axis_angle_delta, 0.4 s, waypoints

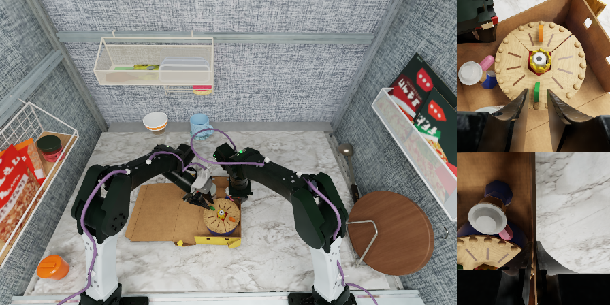R 328 -76 69, 24 -9 -97, -5 -100 8, 4. L 299 35 91, -39 -77 -50, -89 46 -3, 22. Camera -76 -17 806, 65 -2 -76, -2 -100 1

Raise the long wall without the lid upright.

right gripper: 0.0
left position: -0.1 0.1 -1.5; rotation: 0.36 0.93 0.04 1.7
